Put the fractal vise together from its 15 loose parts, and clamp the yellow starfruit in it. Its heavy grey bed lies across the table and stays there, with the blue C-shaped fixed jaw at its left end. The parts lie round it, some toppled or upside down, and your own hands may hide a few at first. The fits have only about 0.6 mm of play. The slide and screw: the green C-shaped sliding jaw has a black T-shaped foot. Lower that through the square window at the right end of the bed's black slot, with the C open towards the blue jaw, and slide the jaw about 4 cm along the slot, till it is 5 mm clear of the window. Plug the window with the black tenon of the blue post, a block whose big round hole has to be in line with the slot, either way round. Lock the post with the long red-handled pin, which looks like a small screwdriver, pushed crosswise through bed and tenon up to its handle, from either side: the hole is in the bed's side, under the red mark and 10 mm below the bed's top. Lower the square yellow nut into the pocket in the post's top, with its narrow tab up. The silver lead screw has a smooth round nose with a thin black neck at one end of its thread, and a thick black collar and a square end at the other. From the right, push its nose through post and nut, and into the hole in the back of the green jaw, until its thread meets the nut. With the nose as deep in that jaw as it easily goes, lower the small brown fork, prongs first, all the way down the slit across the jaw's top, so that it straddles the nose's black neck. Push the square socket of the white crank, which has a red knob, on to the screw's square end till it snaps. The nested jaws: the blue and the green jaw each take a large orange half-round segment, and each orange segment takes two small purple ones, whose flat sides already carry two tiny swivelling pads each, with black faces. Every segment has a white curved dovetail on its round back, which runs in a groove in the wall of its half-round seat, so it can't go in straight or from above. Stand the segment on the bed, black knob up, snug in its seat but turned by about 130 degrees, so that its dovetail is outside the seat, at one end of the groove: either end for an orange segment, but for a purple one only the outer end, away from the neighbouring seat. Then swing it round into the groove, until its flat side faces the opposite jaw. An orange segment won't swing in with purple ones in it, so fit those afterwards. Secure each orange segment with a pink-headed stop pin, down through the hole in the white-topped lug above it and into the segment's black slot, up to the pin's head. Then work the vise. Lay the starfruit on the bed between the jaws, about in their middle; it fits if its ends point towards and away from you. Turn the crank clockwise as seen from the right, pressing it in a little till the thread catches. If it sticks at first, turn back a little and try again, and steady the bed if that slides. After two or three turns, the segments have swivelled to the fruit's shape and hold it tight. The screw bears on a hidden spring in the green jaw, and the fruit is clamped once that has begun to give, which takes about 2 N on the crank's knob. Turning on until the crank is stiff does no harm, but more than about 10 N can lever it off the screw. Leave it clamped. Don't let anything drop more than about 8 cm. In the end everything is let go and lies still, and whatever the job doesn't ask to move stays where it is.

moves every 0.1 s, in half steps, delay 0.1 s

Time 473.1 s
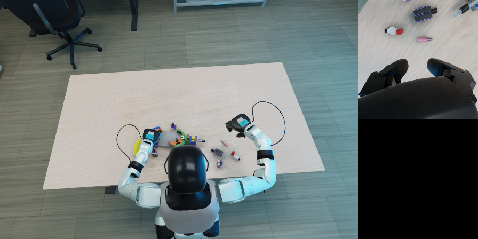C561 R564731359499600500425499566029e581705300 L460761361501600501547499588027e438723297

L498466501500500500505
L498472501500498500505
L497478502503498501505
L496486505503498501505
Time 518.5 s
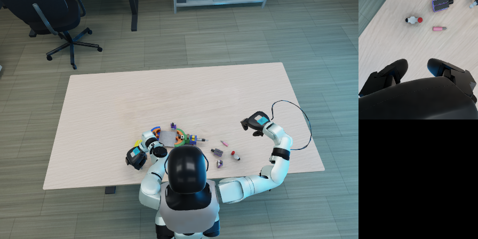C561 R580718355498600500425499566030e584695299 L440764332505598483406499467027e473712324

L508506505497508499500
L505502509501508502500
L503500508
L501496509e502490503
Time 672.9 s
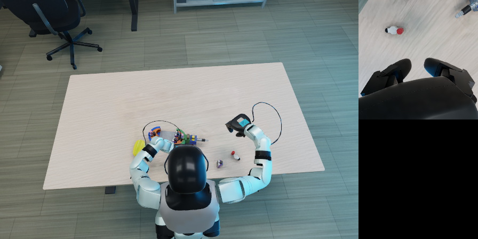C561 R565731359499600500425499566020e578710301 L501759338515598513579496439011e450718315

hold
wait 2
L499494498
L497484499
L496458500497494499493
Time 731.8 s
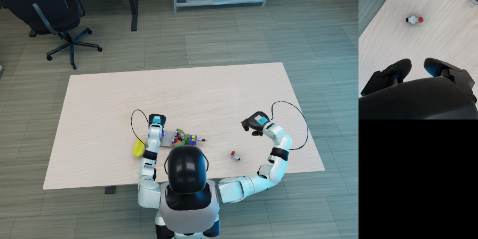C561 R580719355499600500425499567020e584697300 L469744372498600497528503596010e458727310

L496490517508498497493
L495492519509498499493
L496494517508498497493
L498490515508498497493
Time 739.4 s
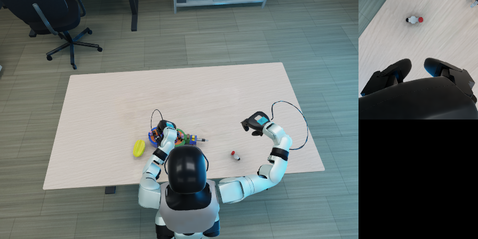C561 R580719355499600500425499567020e584697300 L474752362465589471517536592084e463726312

L503524498
L502522496
L501522497
L501520497e494498501
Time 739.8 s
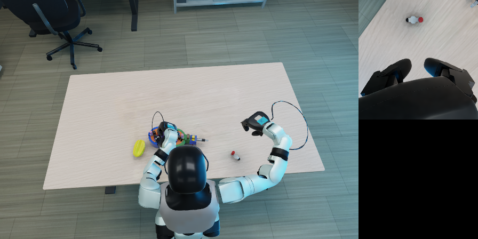C561 R580719355499600500425499567020e584697300 L475755363465589471517536592084e463726312

L500518496e494498501
L500516496
L503510498
L501508497
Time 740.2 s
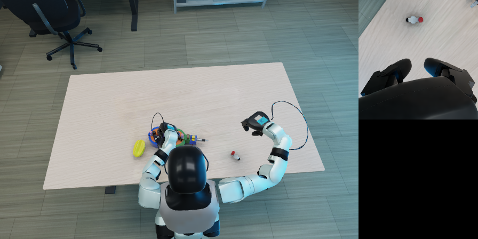C561 R580719355499600500425499567020e584697300 L475757362465589471517536592084e463726312

L502506496
L502504496
L502504496
L502504496
L501504497
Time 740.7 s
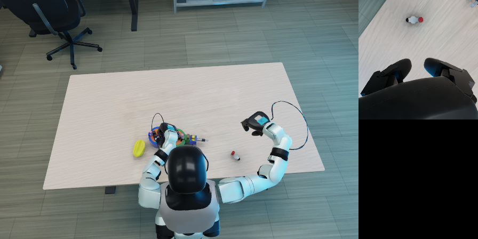C561 R580719355499600500425499567020e584697300 L475758362465589471517536592084e463726312

hold
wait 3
L494498501
L488498503
L483500503
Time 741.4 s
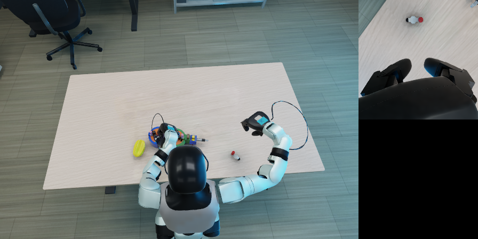C561 R580719355499600500425499567020e584697300 L475758362465589471516537592084e463726312

L485500502
L489500502
L490498504
L490498504
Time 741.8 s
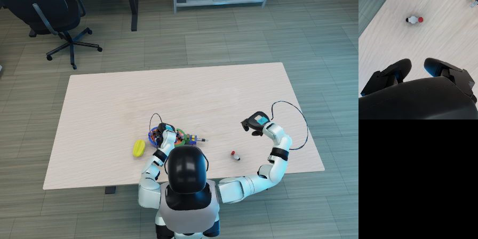C561 R580719355499600500425499567020e584697300 L472758362465589471516537592084e462726312

L489498505
L487498506
L484498505
L480498505
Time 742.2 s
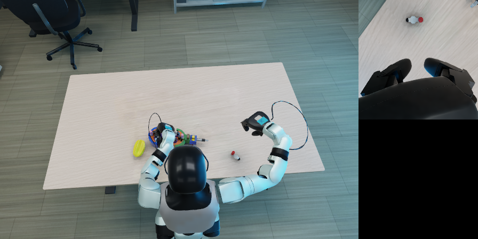C561 R580719355499600500425499567020e584697300 L472758363465589471517537591084e461726312

L474500504
L474500504
L479498504
L487498501
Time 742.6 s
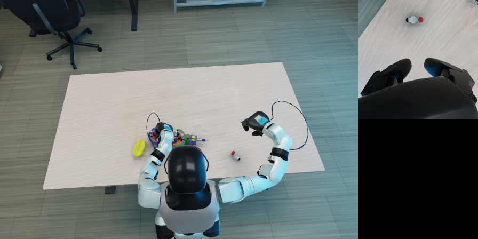C561 R580719355499600500425499567020e584697300 L470758363465589471518536591084e460726312

L493498500
L499498498
L503498498
L502498492
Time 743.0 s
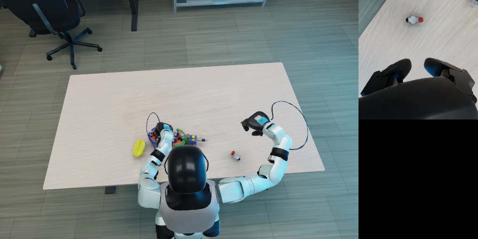C561 R580719355499600500425499567020e584697300 L470758363466589471517536591085e460726311

L502500487
L499498487
L492496491
L486496492
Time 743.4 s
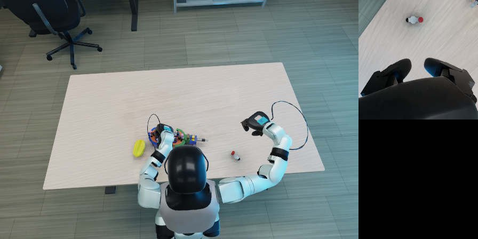C561 R580719355499600500425499567020e584697300 L470759361466589470517537591085e459727310

L487498494
L487498501
L485498507
L486498511
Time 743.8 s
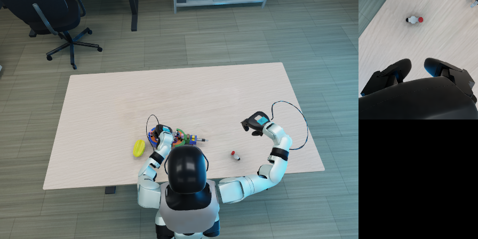C561 R580719355499600500425499567020e584697300 L469759360465589471517537591085e458727309

L488498515
L489498516
L489498516
L487496517
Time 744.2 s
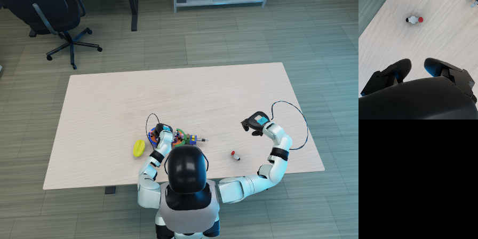C561 R580719355499600500425499567020e584697300 L470759362466589471519537591085e459726311

L484496517
L483496518
L483496518
L485496518
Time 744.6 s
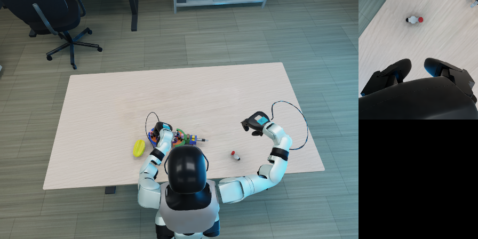C561 R580719355499600500425499567020e584697300 L469759364465589471518537591085e460725312

L487496517
L486496516
L485498514
L486498511
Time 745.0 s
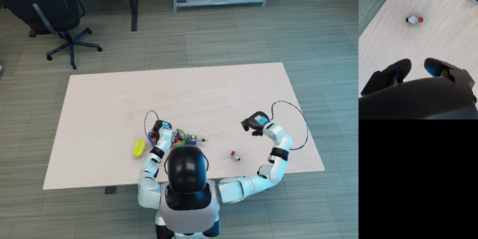C561 R580719355499600500425499567020e584697300 L468758367465589471518537591085e460724314

L486498508
L489498505
L491498501
L491498501
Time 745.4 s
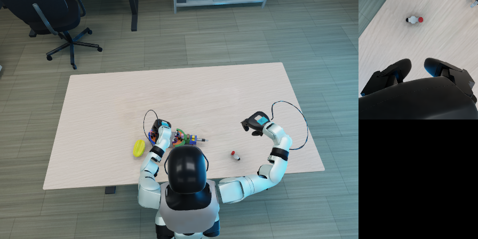C561 R580719355499600500425499567020e584697300 L467758368465589471518536592085e460723315

L491496501
L491498501
L493498500
L494498501
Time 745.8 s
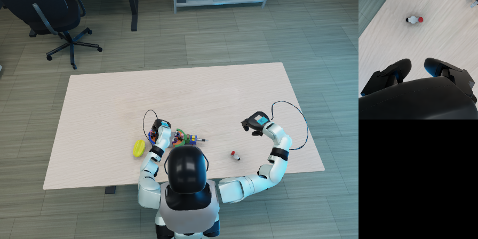C561 R580719355499600500425499567020e584697300 L467758368465589471518536591085e460723315

L496498500
L496498500
L504500500
L511500498
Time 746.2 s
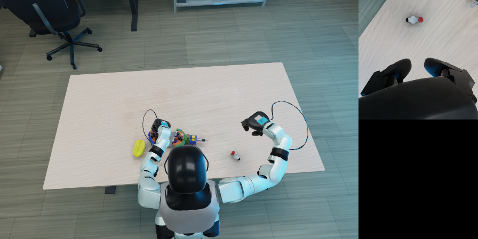C561 R580719355499600500425499567020e584697300 L467758368465589471517536592085e460723315

L517502497
L518502498
L520502495
L523502491
